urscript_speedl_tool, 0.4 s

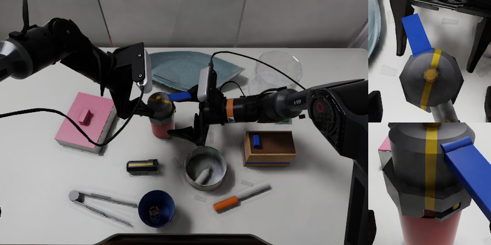R -20 621 361, -93 36 13, 13 -2 99, 92. L -83 531 359, 56 83 7, 12 1 -99, 79. Camera 706, 0 88 48, 100 0 0

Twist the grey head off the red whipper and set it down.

speedl(in_tool([-0.010, -0.001, 0.079, 0.00, -0.01, 0.01]), a=5) # right
rq_move(20) # right
speedl(in_tool([0.000, 0.000, 0.000, 0.00, 0.00, 0.00]), a=5) # left
rq_move(49) # left
